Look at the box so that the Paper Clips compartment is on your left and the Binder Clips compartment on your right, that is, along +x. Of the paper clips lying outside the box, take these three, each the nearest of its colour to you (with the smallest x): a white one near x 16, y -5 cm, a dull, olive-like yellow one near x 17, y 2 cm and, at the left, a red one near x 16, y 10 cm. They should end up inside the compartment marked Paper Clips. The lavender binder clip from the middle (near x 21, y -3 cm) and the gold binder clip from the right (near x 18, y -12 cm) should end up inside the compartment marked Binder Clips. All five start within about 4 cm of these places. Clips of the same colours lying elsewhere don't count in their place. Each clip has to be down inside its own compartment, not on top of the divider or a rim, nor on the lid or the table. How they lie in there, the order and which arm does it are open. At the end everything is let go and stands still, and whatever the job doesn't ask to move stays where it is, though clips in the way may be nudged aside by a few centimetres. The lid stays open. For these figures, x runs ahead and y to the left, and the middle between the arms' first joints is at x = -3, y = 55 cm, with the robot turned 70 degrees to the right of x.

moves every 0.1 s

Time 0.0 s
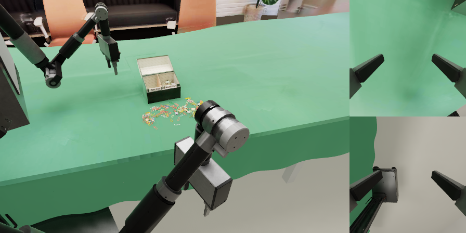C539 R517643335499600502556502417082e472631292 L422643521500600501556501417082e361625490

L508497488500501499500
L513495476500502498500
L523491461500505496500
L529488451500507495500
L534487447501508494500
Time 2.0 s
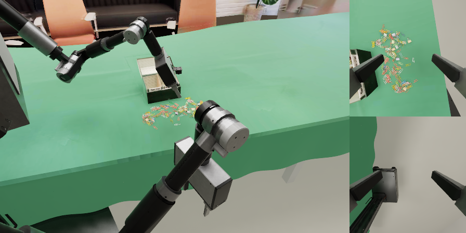C539 R517643335499600501556502417082e472631292 L507631454543590505511500401082e400605474

L498502501
L498502501
L498502500
L498503500
L498502500
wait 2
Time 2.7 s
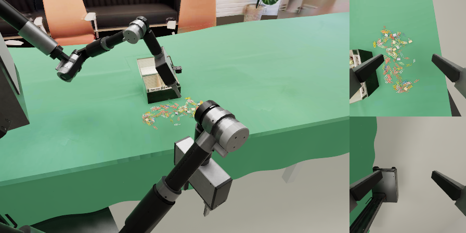C539 R517643335499600501556502417082e472631292 L507631455543590505511501401082e400605475

hold
L497512500503509504460
L495524499507518507460
L493528500509526510466
L492529499510533513477e511478520
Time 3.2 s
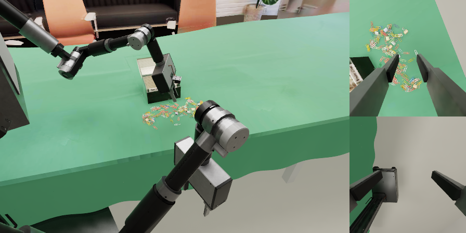C539 R517643335499600501556502417082e472631292 L504640453534594503485508402030e401603478

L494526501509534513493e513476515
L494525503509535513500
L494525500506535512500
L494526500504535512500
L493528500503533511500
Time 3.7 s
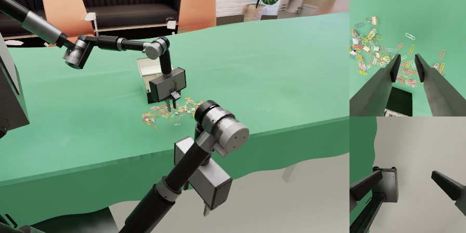C539 R517643335499600501556502417082e472631292 L500657454509600501420508441023e408591481

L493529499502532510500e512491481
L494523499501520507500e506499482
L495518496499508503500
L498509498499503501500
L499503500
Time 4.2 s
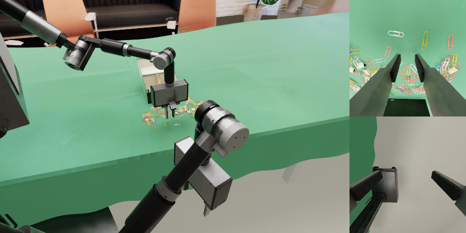C539 R517643335499600501556502417082e472631292 L498666454501600500407501464023e411589476

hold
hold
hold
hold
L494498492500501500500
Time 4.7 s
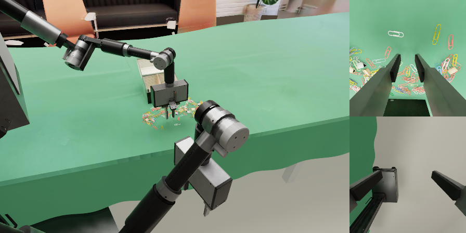C539 R517643335499600501556502417082e472631292 L497666453501600500407501464023e411590476

L488497483500502500500
L484500477500503500500
L481501474500504500500
L485503480e490520489
L490503486e492517487
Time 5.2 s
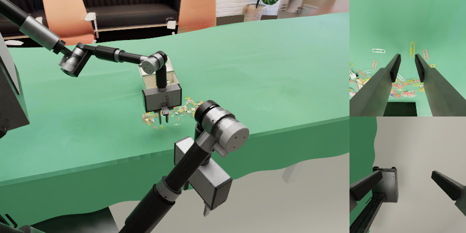C539 R517643335499600501556502417082e472631292 L490666443501600501405501469023e407597474

L494503492
L498501497
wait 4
L500501500
L500503501
L500504501
L500504501
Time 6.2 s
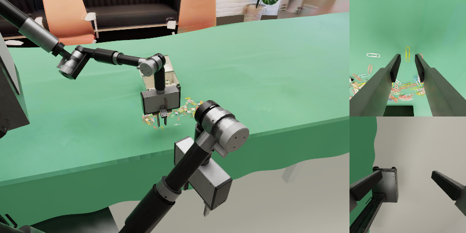C539 R517643335499600501556502417082e472631292 L489667441501600500405501469023e406599473

L500504500
L500505501e499504494
L500504501e499504493
L500504499
L500504500
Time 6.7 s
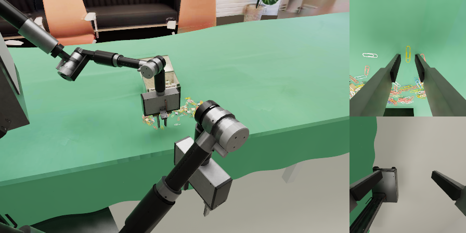C539 R517643335499600501556502417082e472631292 L489669441501600500405501468023e405601471

L500504500
L500504500500501500500
L500504501
L500504501
L500503500
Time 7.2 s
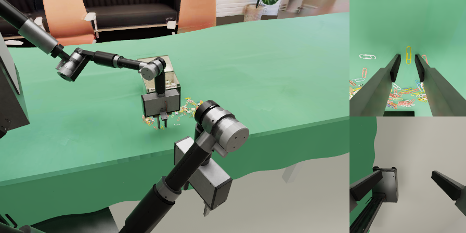C539 R517643335499600501556502417082e472631292 L489671442501600500405501469023e405601471

L500502500
L500502500
hold
hold
hold
hold
hold
hold
hold
L500500500
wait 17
L500500500500500500495
L500501500500500500495
L500501500500500500494
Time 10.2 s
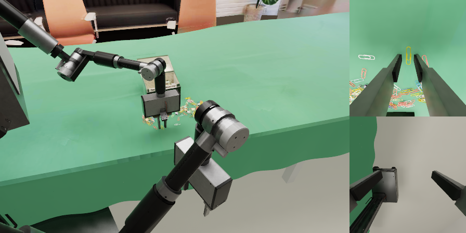C539 R517643335499600501556502417082e472631292 L489671442501600500405501469019e405601471

L500500500500500500494
L500500500500500500494
L500500500500500500494
L500501500500500500495
L500501500500500500495
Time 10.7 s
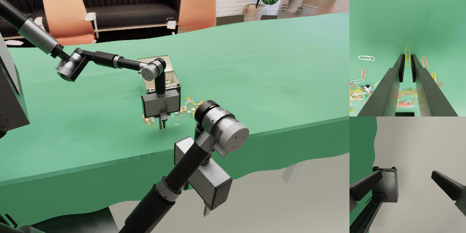C539 R517643335499600501556502417082e472631292 L489671441501600500405501469008e405601471

L500500500500500500495
L500500500500500500495
L500500500500500500495
L500500500500500500495
L500500500500500500507
hold
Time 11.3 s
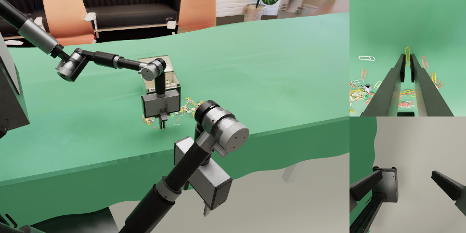C539 R517643335499600501556502417082e472631292 L489671441501600500405501469007e405601471

hold
hold
L499487503
L498475506
L494469524
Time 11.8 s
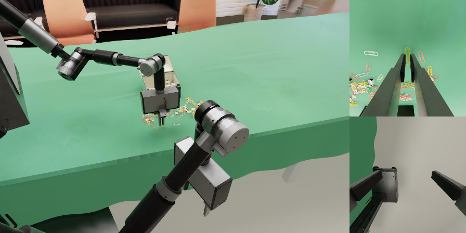C539 R517643335499600501556502417082e472631292 L488667442500600500405500470007e405601472

L490464543500498500500
L488466553500496500500
L486467556500497500500
L485470558501497500500
L485471560501496499500
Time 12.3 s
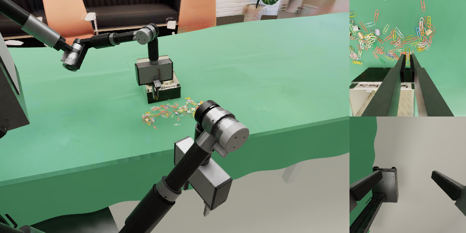C539 R517643335499600501556502417082e472631292 L480648472500600500407500464007e398598492

L485479560500497499500
L484485562500497500500
L487505552
L490522539
L493537521
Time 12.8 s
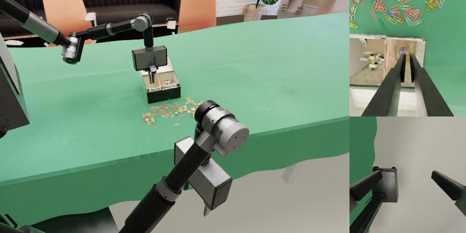C539 R517643335499600501556502417082e472631292 L474649498501600501408501461007e389597506

L497547508
L497538501
L497526499
L499513500
L499503500
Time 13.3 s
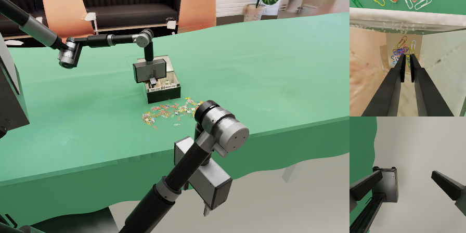C539 R517643335499600501556502417082e472631292 L473664499500600500408500461007e385602504

hold
hold
L500500499500500500514
L500499499500500500510
hold
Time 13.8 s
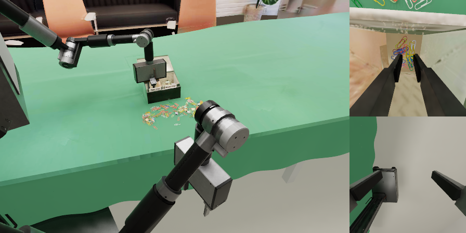C539 R517643335499600501556502417082e472631292 L473664499500600500408500461017e386602505

hold
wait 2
L500487500
L500474500
L503459499
L505450497
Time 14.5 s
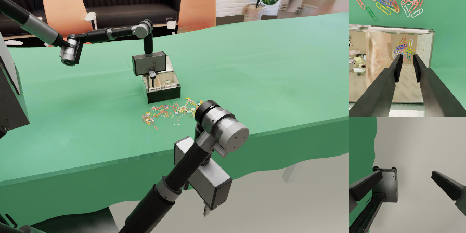C539 R517643335499600501556502417082e472631292 L473651499499600500408499461017e388599504

L519462487501493498500
L532477475502486496500
L539492467502475493511
L543504463502465491511
L539509464501462490500
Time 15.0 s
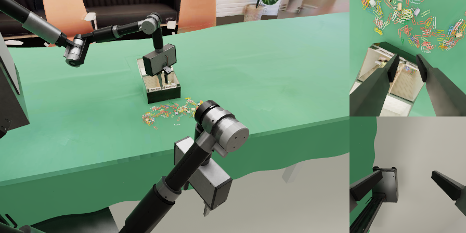C539 R517643335499600501556502417082e472631292 L492643485511599507436512424028e400595492

L536510466500462489500
L534512467498463488500
L532513469497463488500
L533514469496463487500e510499473
L535515467495464487500e512494476
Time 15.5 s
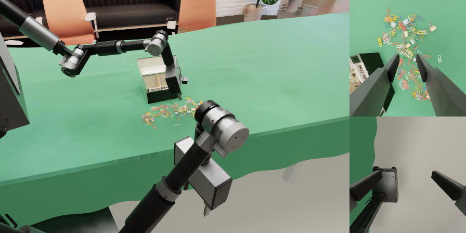C539 R517643335499600501556502417082e472631292 L511650468527595515508513401028e406598473

L537515468495466487500
L539517465494467486500
L529522471495478491500
L521525478497489496500e520468500
L512521492500495498500e514476503
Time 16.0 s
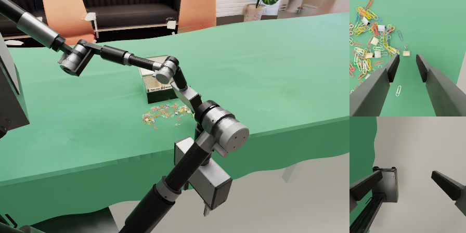C539 R517643335499600501556502417082e472631292 L527662453535591519550499414028e414589462

L503516503
L499511501
L499503502
hold
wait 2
L504505500502500497500
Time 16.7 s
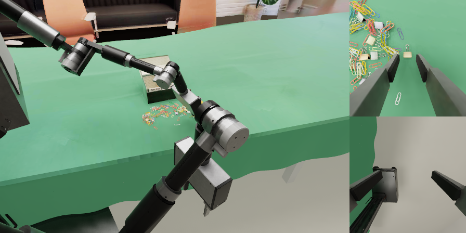C539 R517643335499600501556502417082e472631292 L528665453537591521550500414028e415587462

L508510501504500493500
L504511500503500496500
L499513500
L499507502500500500495
L500501500500500500495
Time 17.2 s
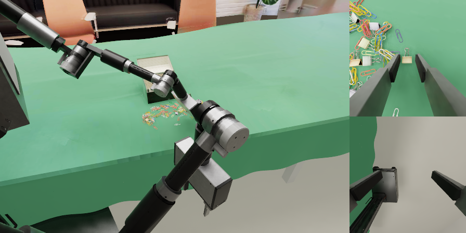C539 R517643335499600501556502417082e472631292 L530670454541588524550501414025e415589461

L499501501500500500492
L500499499500500500492
L500501500500500500492
L501500499500500500492
L500500500500500500493
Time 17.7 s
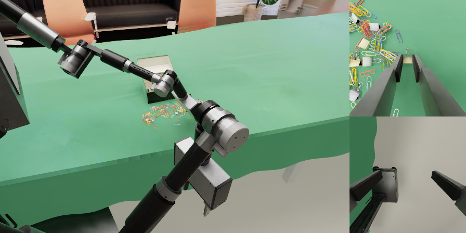C539 R517643335499600501556502417082e472631292 L530670454541588524550501414015e415589461

L500500500500500500495
L500501500500500500495
L500499500500500500506
hold
hold
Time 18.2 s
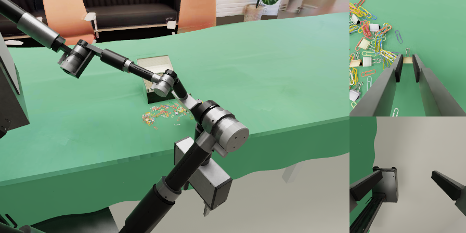C539 R517643335499600501556502417082e472631292 L530669454541588524550500414015e414589462

hold
L499487502
L497475504
L487467520503514507500
L477461536506528515500e492500538
L476462544506534517500e494492537
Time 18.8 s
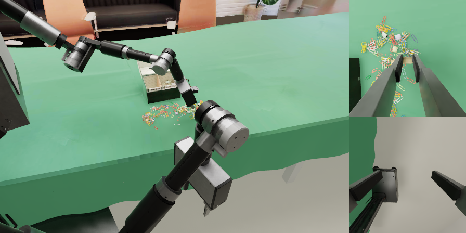C539 R517643335499600501556502417082e472631292 L522655464532593519522512403015e412588474

L477468539505537518500
L478469539504538517500
L479470537502539516500
L477472539501540514500
L476473542499541514500e500474523
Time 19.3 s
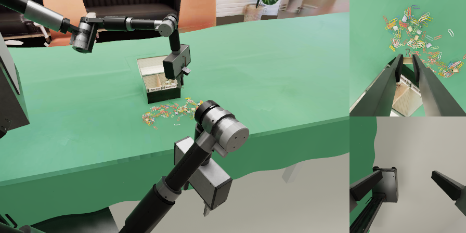C539 R517643335499600501556502417082e472631292 L509640483511599506443512418015e412576491

L473479547497537512500e496480522
L469483551496534510500
L474506543498519505500
L481527534500503501500
L487544516
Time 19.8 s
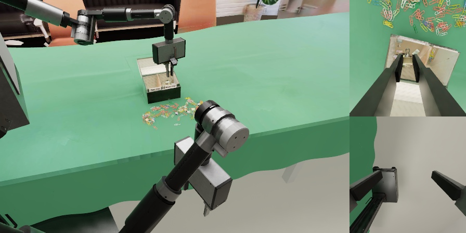C539 R517643335499600501556502417082e472631292 L496643505501600501416501446015e407573502

L495549504
L498539501
L498527499e501511489
L499513499e501507493
L499504499
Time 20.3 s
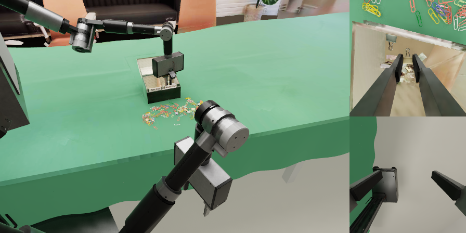C539 R517643335499600501556502417082e472631292 L495659506500600501416501446015e406580499

hold
hold
hold
L500500500500500500514
L500500499500500500513
hold
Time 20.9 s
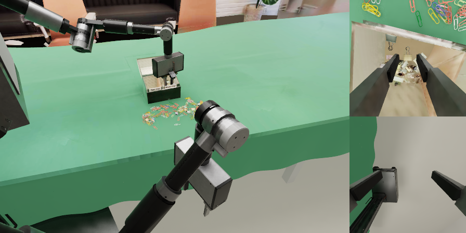C539 R517643335499600501556502417082e472631292 L495659506500600501416501446029e406579499

hold
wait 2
L500486500
L500473500
L503464493500498500500
L504460488500496500500
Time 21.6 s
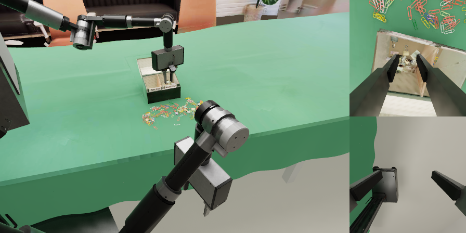C539 R517643335499600501556502417082e472631292 L495647504499600501417500444028e407577499

L508478473500485499500
L510498459500474499500
L509514453500467500500
L509523454500462500500
L508528453499461500500
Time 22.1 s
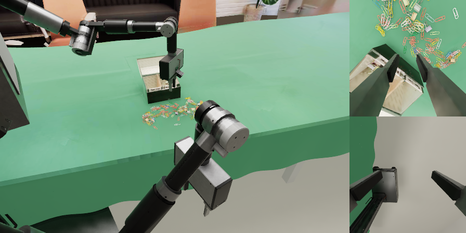C539 R517643335499600501556502417082e472631292 L500649483501600501463501407028e411580488

L507530454499460500500
L507531459499468500500
L506529466500477500500
L503524478500486501500
L501520490500495501500e504496495
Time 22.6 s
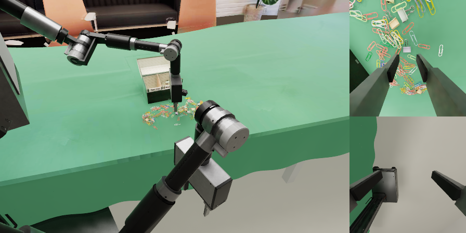C539 R517643335499600501556502417082e472631292 L504664465500600500509500400028e415584474

L500509496e502496502
hold
hold
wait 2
L503506501500497500500
L506511502500495500500
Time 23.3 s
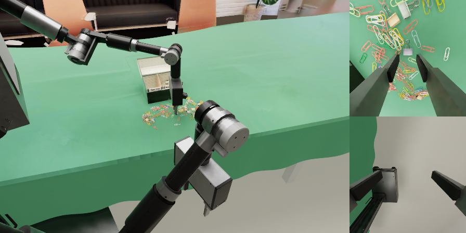C539 R517643335499600501556502417082e472631292 L504668466500600501513501401028e416582473

L503510502500497500500
L501509499
L500506500500500500495
L500502500500500500495
L500500500500500500492
